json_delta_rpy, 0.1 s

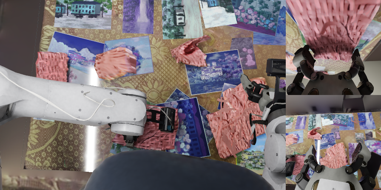R 462 -238 206, 82 13 -56, 15 -99 0, 121. L 293 82 11, 0 -1 -100, -99 -10 0, 119. Camera 179 28 1029, 21 4 -98, 20 -98 0

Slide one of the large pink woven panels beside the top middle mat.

{"left": {"position": {"x": -5.7, "y": 13.1, "z": -0.2}, "rotation": {"roll": 0.1, "pitch": 0.0, "yaw": 0.2}, "grip": 0.97}}
